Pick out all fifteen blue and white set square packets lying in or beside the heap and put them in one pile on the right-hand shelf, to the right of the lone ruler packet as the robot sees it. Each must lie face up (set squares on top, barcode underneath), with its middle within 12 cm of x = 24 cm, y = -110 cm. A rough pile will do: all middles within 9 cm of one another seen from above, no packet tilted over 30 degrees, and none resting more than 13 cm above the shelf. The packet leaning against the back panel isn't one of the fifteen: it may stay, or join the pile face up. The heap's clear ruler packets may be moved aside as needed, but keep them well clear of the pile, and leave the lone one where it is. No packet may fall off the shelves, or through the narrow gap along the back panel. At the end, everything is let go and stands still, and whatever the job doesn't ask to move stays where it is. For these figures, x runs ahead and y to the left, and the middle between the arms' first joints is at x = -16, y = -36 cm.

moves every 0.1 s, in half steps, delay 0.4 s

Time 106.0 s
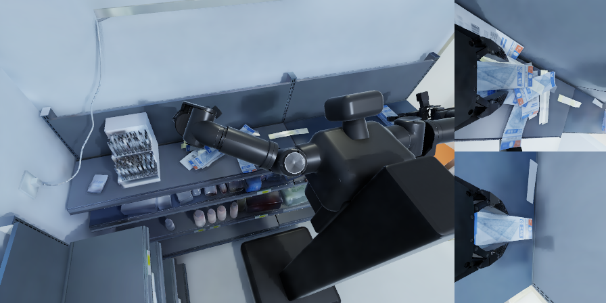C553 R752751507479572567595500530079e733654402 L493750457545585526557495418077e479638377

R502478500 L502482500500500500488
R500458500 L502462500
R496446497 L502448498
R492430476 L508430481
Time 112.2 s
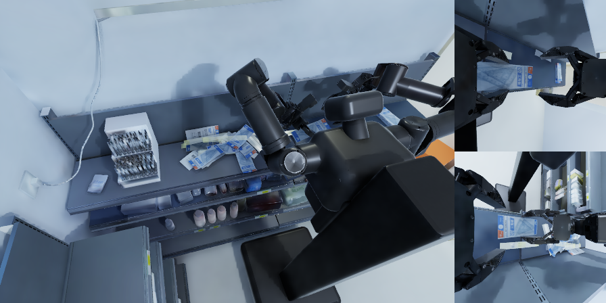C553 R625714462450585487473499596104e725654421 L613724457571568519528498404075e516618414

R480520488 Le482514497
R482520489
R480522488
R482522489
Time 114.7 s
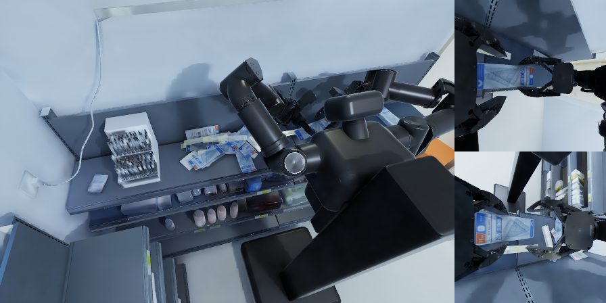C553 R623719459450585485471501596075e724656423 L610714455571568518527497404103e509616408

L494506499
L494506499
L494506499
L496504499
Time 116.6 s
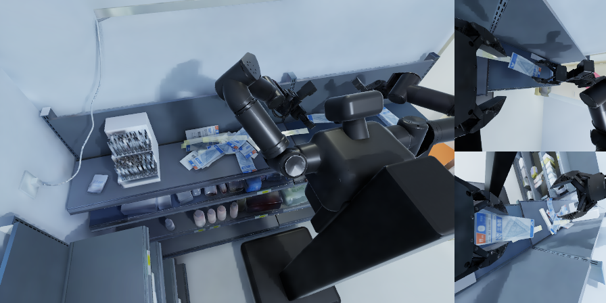C553 R649725481429570506520512597075e732652404 L606706456571568519528498404103e507610401

R784532515512580490490e503480442
R733534492504560487490e502484454
R697520467504548487490e499486463
R699498469511548486490e498486467
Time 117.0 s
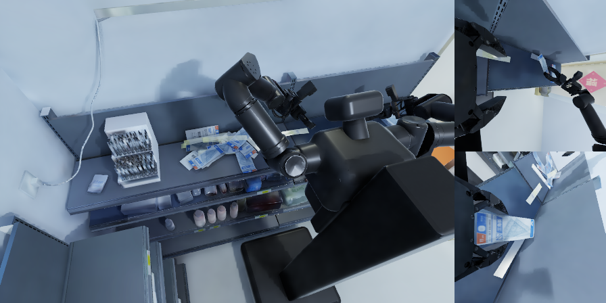C553 R693735496440565546568512572075e735649391 L606706456571568519528498404103e507610401

R685506454503542484490e498486469
R574504475499516494490e498494487
R515504495
R504502499
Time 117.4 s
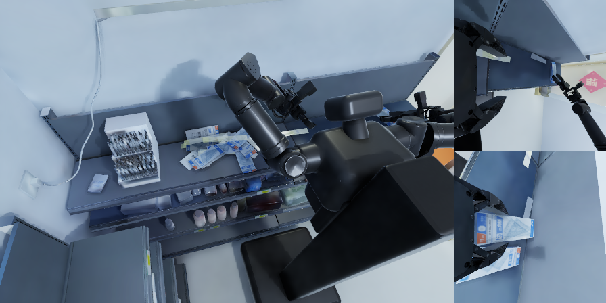C553 R742738493472565571593501536075e735647384 L606706456571568519528498404103e507610401

R502502498
hold
hold
hold
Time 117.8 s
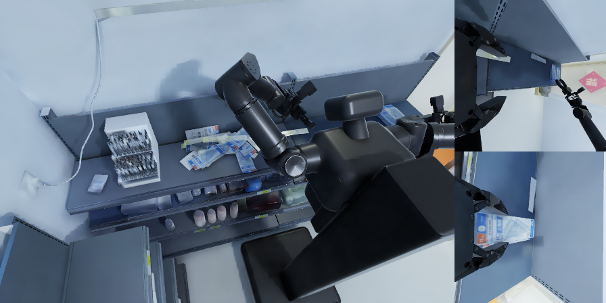C553 R751738490479565572595498530075e735645381 L606706456571568519528498404103e507610401

hold
L500498500e496502499
L499488504501504494500e482514497
L498474512504508489500e463532491
L483464525507508485500e444552486
L463462534511508482500e429568475
L437468543513506482500e422584461
L406480550513500486500e420594449
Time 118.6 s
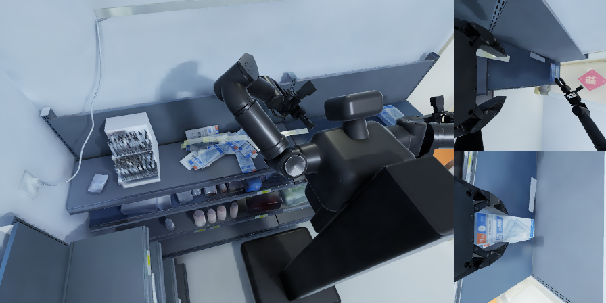C553 R751738490479566572595498530075e735645381 L606704456573566517524499403103e502614399

L368500557512494492500e423600431
L328524552508486499500e430602414
L291552541505478507500e439600397
L265576518500472512500e454592384
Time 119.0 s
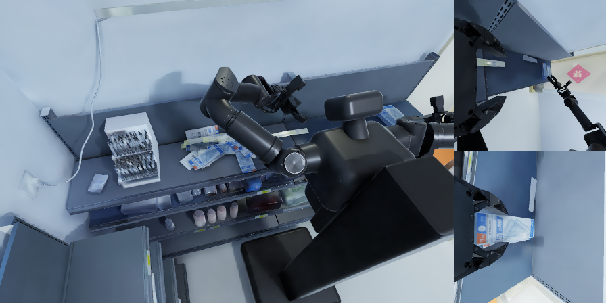C553 R751738490479566572595498530075e735645381 L595698463580557518517506402103e489628391

L244598488491466519500e468580376
L234610452484462523500e483564373
L241608416479462525500e494548375
L260600389473464524500e505532385
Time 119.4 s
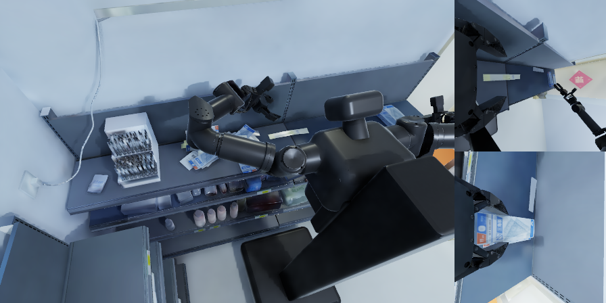C553 R751738490479566572595498530075e735645381 L555707470574561528525513404103e478646373

L289584374472466521500e512520401
L329566377474470518500e515510415
L376542398481476513500e514504435
L426524436488486508500e509500461
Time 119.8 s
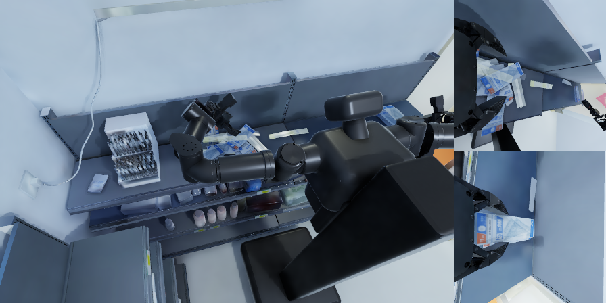C553 R751738490479566572595498530075e735645381 L504728455554577533545507411103e475656351

L470510472495494503500e505500485
L493502495
hold
hold
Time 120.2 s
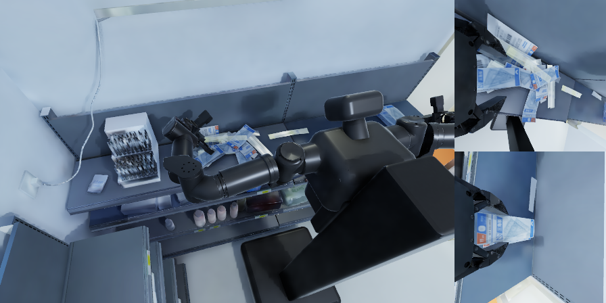C553 R751738490479566572595498530075e735645381 L478738434541587529558500419103e477658338

hold
L498510500501498494483
L496520497500498488483
L495530495499498486485
L496532497499500486493
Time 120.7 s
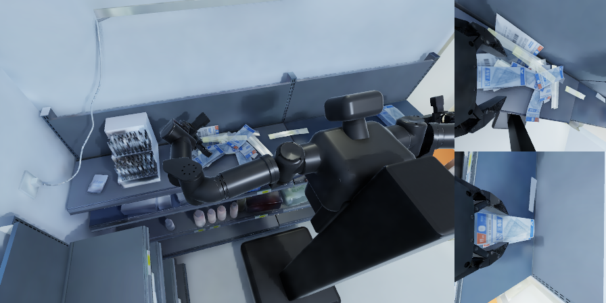C553 R751738490479566572595498530075e735645381 L477738434540587529558500419103e477658337

L496532497499500486500
L496524497500500490500
R503506505 L499524496500500490500
R506510509 L500528498499500486500
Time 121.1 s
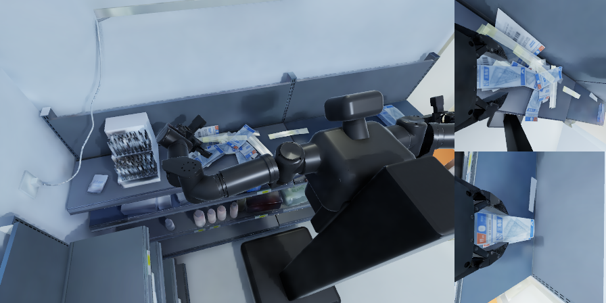C553 R751738490479566572595498530075e735645381 L477742434549581531559495420085e477659340

R506512511 L499532496498500487500
R506514513 L499526496499500494500
R507518516 L501520496
R509520518 L502518500
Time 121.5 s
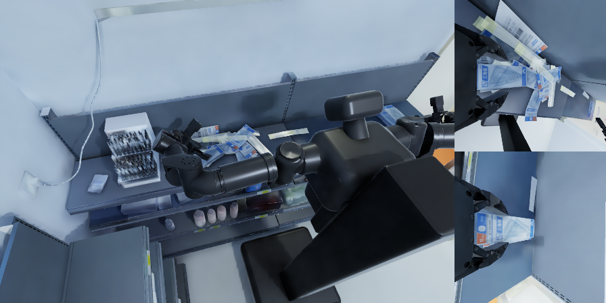C553 R752739491479566572596498530075e735646382 L476746434556577532559490420085e476659344

R506514513 L504512503
R504516511 L504512501
R506520513 L504512503
R504518511 L502510500
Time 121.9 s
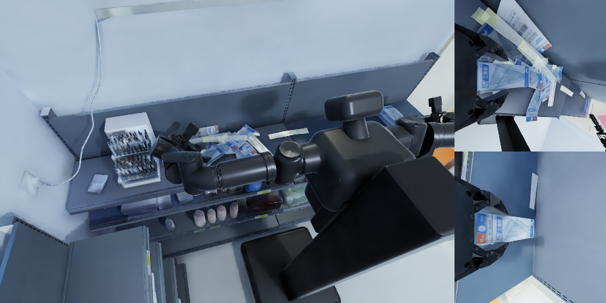C553 R754743494479566572596498530075e735649386 L476750433558575532559488420085e475660347

R501516506 L502506502
R502518502 L502506502
R500518500 L502502502500500500494
R500514500 L502498502500500500494
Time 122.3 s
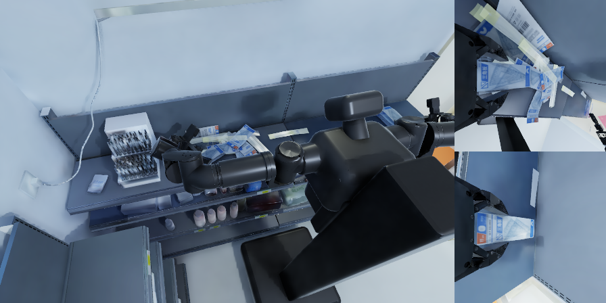C553 R755746496479566572596498530075e735651390 L477752433558575531559488420085e475661348

R498506502500500500529 L500496502500500500477
R498500502500500500529 L498496502500500500480
R498496502500500500524 L498498500500500500486
R500494500502500500511 L498498500500500502487
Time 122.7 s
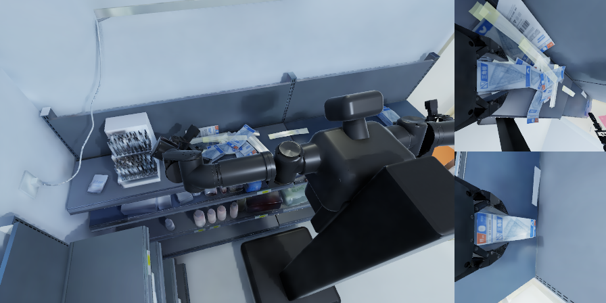C553 R755750496479566572596498530075e735653392 L477753433558575531559488420082e475661349

R500486500 L498490500500500502487
R498480500 L500480502500500500487
R498460500 L500462502
R496446499 L499448504
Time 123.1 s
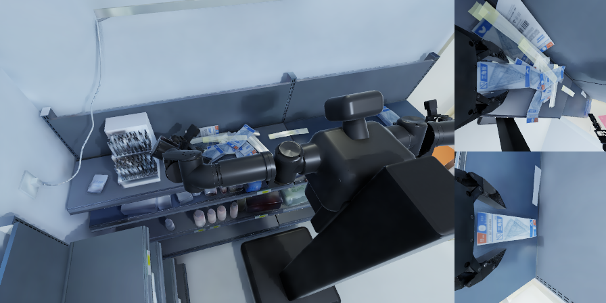C553 R755749496479566572596498530104e735652391 L477752433558576531559488420076e475660348

R492430476 L499432506
R486426455 L499424506
R487424439 L499422506
R482424434 L499422506
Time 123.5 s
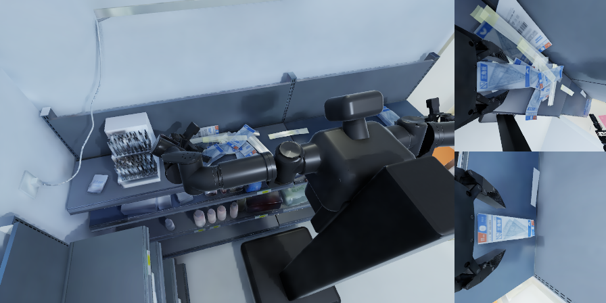C553 R755741495479566572596498529104e735648385 L477745432558576530558487420076e476659344

R487454459 L499452504
R494484487 L497480504
R494500499
hold
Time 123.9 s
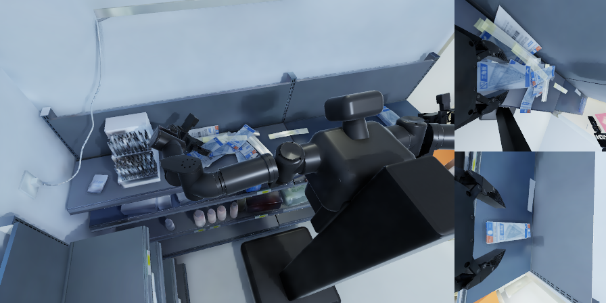C553 R753729484479566573596498529104e734642375 L477732433558576530558487420076e477659340

hold
hold
hold
L504500509e499498506
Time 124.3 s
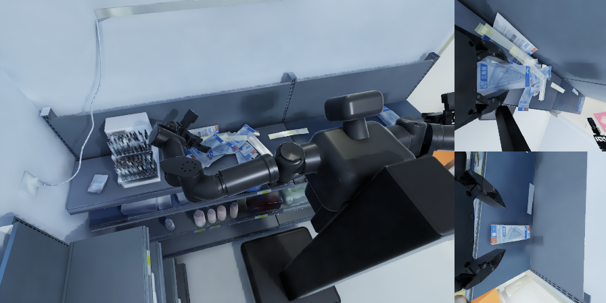C553 R752727483479565573596498529104e733639370 L477730433558576531559488420076e477658340

L523500531500504502490e494496523
L552504560499510506490e489494547
L586506587499518508490e489494573
L621512603499522508490e489498596
L659518610501526506490e496506611
L696520607501530504490e504516623
L729526593502532500490e517530631
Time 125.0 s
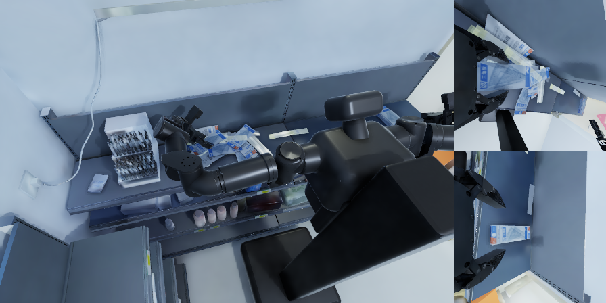C553 R752727482479565573596498529104e733639370 L484730444556578528556490417076e476658348

L757526571505534497490e531544634
L775520544505532495490e544556628
L782508517508530489490e558566618
L776494491509530485490e568572606
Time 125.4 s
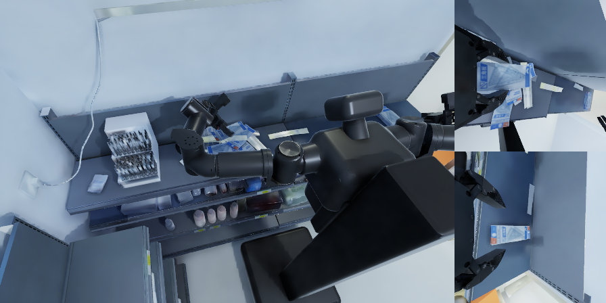C553 R752727482479565573596498529104e733639370 L519733466556580520542494409076e477661369

L753482473507526483490e575574591
L728466462508520481490e576570575
L695458456508516481490e573564556
L656458457505514483490e565554542
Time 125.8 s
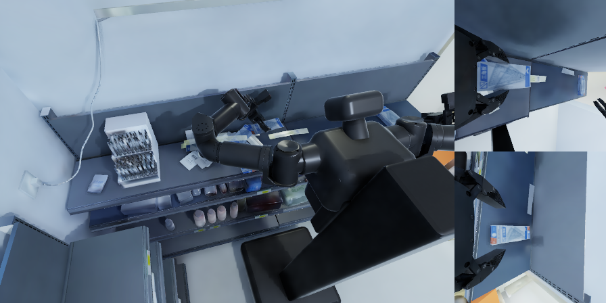C553 R752727482479565573596498529104e733639370 L576734472564576513522499402076e488673394

L612464466504510487490e552542528
L567476478501504492490e532526516
L531490487e515512507
L511496496
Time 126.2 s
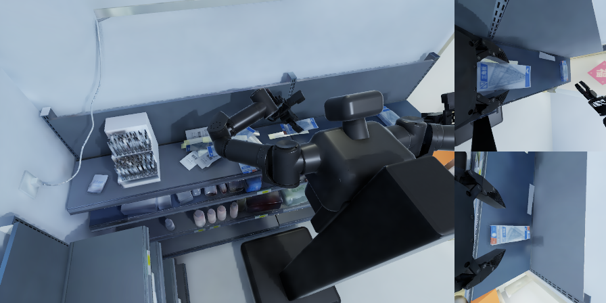C553 R752727482479565573596498529104e733639370 L608727466572568511513501401076e498682404

L505500497
L505500497
L505500497
L504500499
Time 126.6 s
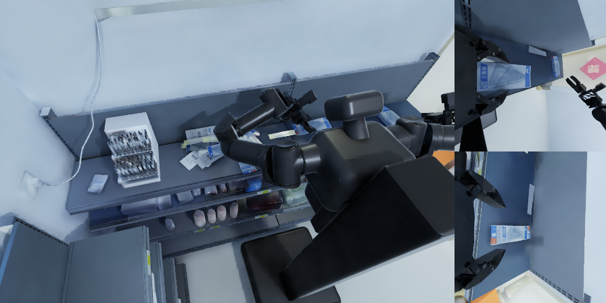C553 R752727482479565573596498529104e733639370 L616724463574566510512502401076e504686407

L504500499
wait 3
R479504506498496502500e501502504
R421514522495482507500e505512517
R338520540491462515500e510526534
R268514545489446518500e513536551
R223498535487432516500e511540565
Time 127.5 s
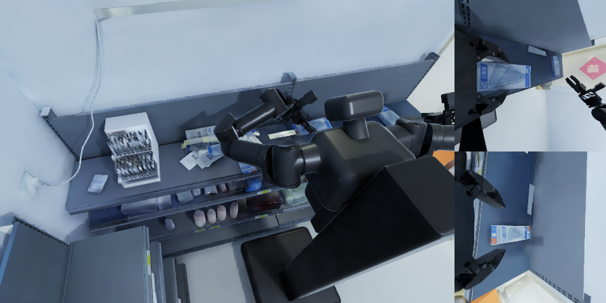C553 R751727482479566572595498530104e733640372 L617724463575566510512502401076e504686407

R203478513488422512500e508542579
R210456486491416504500e502540590
R237440458497414493500e495532595
R277432441503418484500e487522595
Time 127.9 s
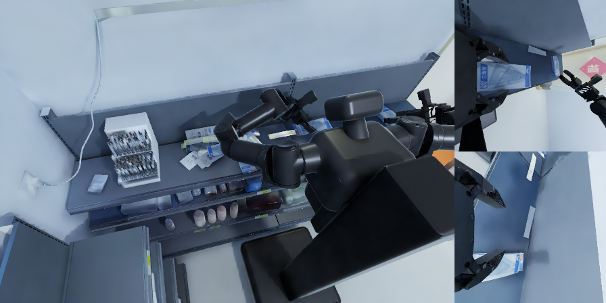C553 R710732488449569552579512561104e734645380 L617724463575566510512502401076e504686407

R321430433508426479500e481514594
R365432437513436474500e476506587
R404438448517448473500e474498579
R432448461518460477500e476494565
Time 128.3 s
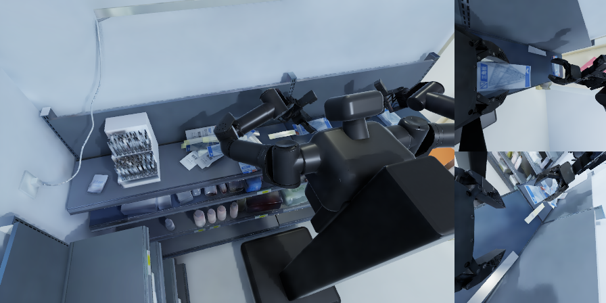C553 R654722477435576507526514595104e733651400 L617724463575566510512502401076e504687407

R454460473515472482500e479492547
R474474485510484490500e487494528
R489486496505492497500e494496511
R498496502
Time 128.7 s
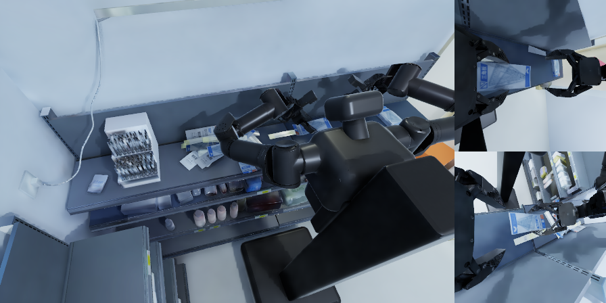C553 R637713467448585495497504600104e730652412 L617724463575566510512502401076e504687407

hold
hold
hold
hold
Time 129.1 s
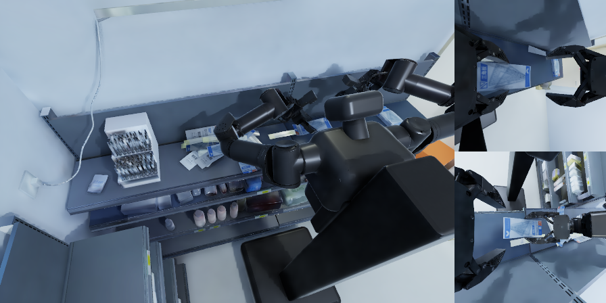C553 R634710465452588494489501599104e728651417 L617724463575566510512502401076e504687407

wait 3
R494504499
R488512498
R482518497
R481522494
R481522492
R481524492
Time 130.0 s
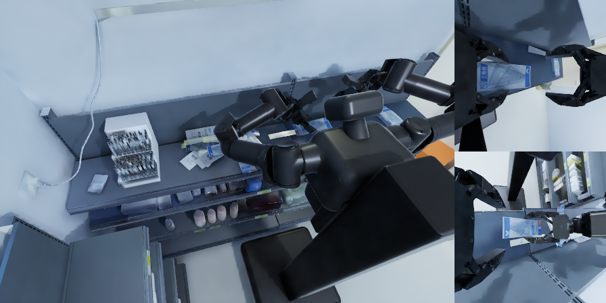C553 R633710466452588495489500599104e727651418 L617724463575566510512502401076e504687407

R481524492
R483522493
R481522492
R481524494
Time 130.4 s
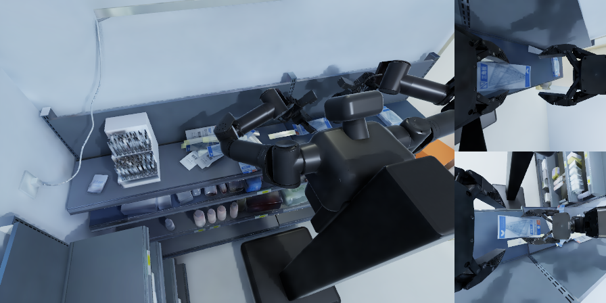C553 R629714465452588495489500599104e726652421 L617724463575566510512502401076e504687407

R481522492
R483522495
R483524495
R483522495
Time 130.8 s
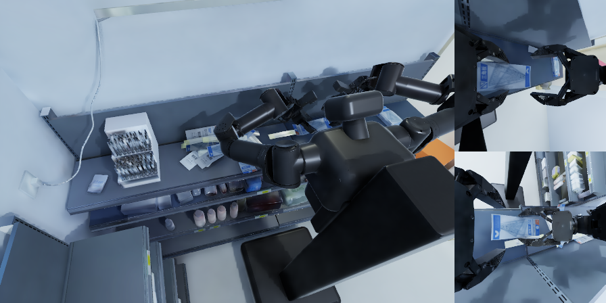C553 R625718465452588495489500599104e724653424 L617724463575566510512502401076e504687407

R485520495
R486518497
R494514497500502500460
R500510498500502500460
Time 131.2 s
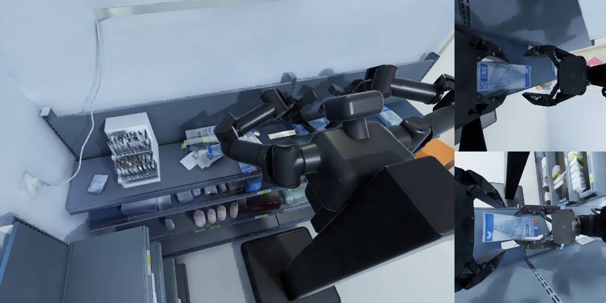C553 R621722464452588495489500599104e722654427 L617724463575566510512502401076e504687407

R502506498500500498464
R500502498500500498480
R500500500500500500488
R500500500500500500488
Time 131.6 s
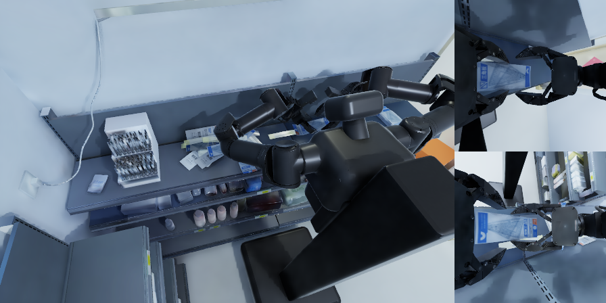C553 R619725464452588495490500599083e721654429 L617724463575566510512502401076e504687407

R500500500500500500488
hold
L500496498500502498528
L500494498500502498528
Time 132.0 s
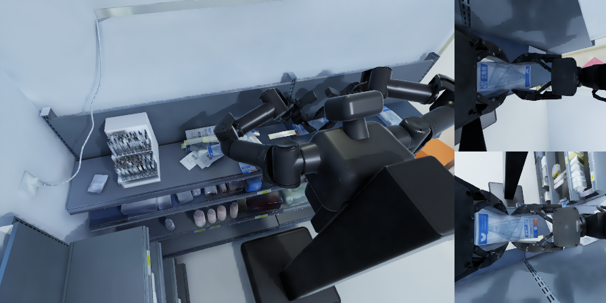C553 R619725463452588495490500599076e721654429 L617725463574566510512502401076e504687407

L498496500500500500523
L493498503500498502510
R523484506 L483470503
R547466513 L475442502
R565448520 L467416504
